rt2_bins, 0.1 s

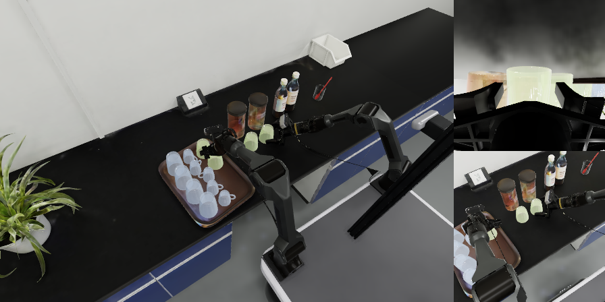R 507 -28 34, 60 67 -44, -75 66 -1, 84. L 505 280 103, 49 -9 -87, 22 98 2, 76. Camera -121 618 1002, 53 -33 -78, -53 -85 0

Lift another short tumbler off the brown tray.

0 124 123 133 128 128 127 1 128 128 128 128 128 128 32
